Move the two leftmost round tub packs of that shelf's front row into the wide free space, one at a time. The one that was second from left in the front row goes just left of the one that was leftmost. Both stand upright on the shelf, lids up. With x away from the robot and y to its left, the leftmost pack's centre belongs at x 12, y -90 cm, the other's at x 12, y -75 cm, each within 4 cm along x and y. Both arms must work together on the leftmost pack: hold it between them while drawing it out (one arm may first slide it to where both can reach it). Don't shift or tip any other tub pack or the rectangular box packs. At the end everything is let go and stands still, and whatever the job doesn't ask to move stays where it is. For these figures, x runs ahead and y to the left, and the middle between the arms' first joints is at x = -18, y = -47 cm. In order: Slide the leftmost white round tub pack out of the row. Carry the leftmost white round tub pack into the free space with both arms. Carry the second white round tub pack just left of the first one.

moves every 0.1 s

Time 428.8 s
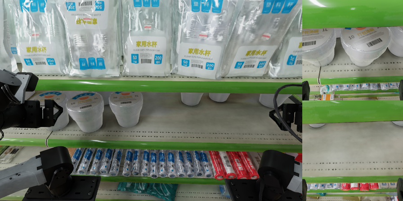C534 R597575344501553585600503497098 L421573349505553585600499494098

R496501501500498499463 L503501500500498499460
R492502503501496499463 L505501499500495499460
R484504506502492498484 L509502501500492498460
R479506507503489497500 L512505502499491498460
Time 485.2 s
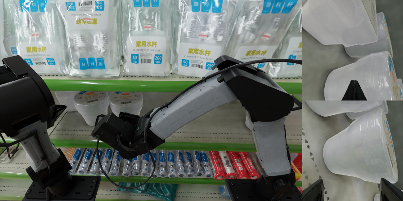C534 R474604367478535591529413541061 L410602390532532589544412516000

R462509515507503499500 L500510521500500490500
R466510519507504497500 L500509521499499490500
R471510523506505497500 L501508520499498491500
R475510522505505498500 L500508519498497491500
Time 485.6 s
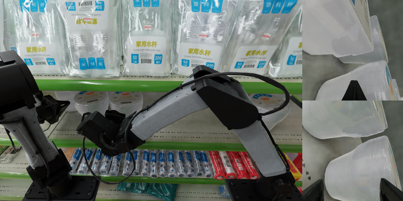C534 R461605373478530593531412536061 L411602398537524590541409507000

R480511519505504498500 L498509516497496492500
R485510513504503498500 L496510512496495493500
R489511511504503497500 L495508512497495495500
R490512510503503497500 L494506512498495496500
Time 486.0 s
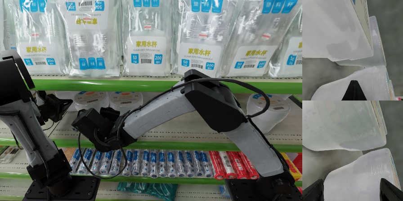C534 R456605378479528594533412534061 L413603401539521589537407506000

R491512510503503497500 L494506511498495497500
R492513510503503498500 L493506510498495497500
R493513509503503498500 L493505510498495498500
R493513509503503498500 L493505511498495498500
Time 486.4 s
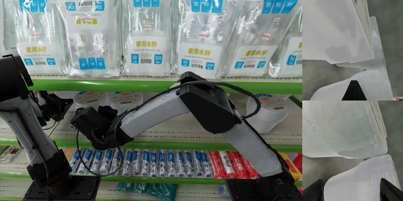C534 R454605380479527594534412533061 L413603403540520589535407506000

R493513509502503497500 L493504512499495498500
R494513507502503497500 L492504511499495498500
R496513505502503497500 L491504509498495498500
R498514503502502497500 L491503507498495499500
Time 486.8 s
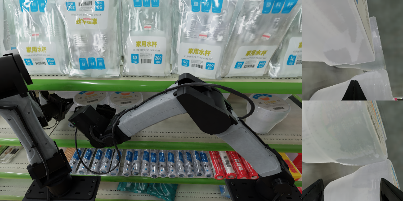C534 R452605382480526594534412532061 L414603404540520589534406505000

R499515502502502497500 L491502507498495500500
R500515502502502497500 L491502507498495500500
R500516502501503496500 L491502507499495500500
R501517502501503496500 L491501508499495501500
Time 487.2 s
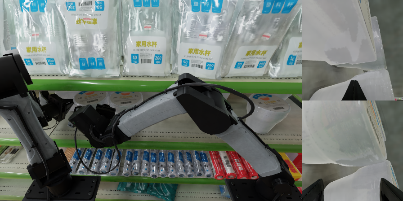C534 R452605382480526594534411532061 L414604404540520589534406506000

R500516502501503497500 L491501507499495501500
R500515502501503498500 L490501507499495500500
R500515502501503498500 L490501507499495500500
R500515502501503498500 L491501507499495500500
R500515502501503498500 L491501507499495500500
R500514502502503498500 L490501507499495500500
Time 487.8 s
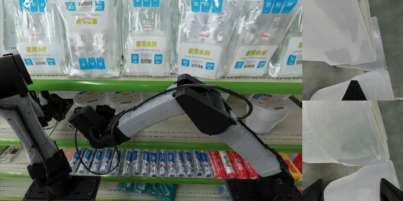C534 R452606382480526595533411531061 L414604404540520589534406506000

R501512502501502498500 L491501507499495500500
R500506501 L491501507499495501500
L491501507499495501500
L491501507499495501500
L491501507499496501500
L491501507499496501500
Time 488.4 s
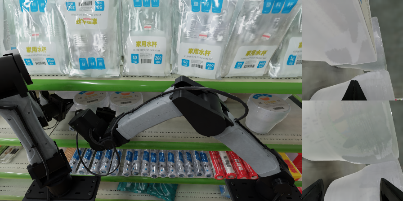C534 R452608382481526595532410531061 L414604404540520589534406506000

L491500507500496501500
R500502501 L491500507500496501500
L491500507500496501500
L491500507500496501500
